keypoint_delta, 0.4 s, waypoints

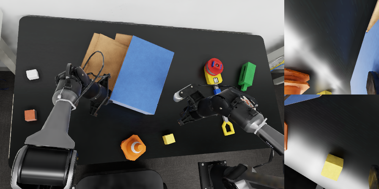R 339 713 120, -14 99 -3, 82 14 56, 0. L 70 754 173, 52 85 -2, 29 -16 94, 3. Camera 850, 24 94 25, 97 -25 0

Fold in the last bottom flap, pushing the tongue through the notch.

R503466471522498577525490571 L506470513509492511504498525
